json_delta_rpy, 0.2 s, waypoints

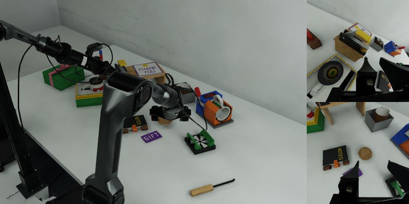R 423 -140 74, 45 46 -77, 70 -72 -2, 80. L 417 184 150, 79 -25 -56, 0 -92 40, 37. Camera -274 -748 738, 60 59 -54, 70 -71 -1

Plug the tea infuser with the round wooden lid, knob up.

{"right": {"position": {"x": 10.6, "y": 24.2, "z": -20.0}, "rotation": {"roll": -0.2, "pitch": -1.0, "yaw": 3.6}, "grip": 0.82}, "left": {"position": {"x": -79.6, "y": -91.6, "z": 41.7}, "rotation": {"roll": -21.4, "pitch": -15.0, "yaw": -23.8}}}
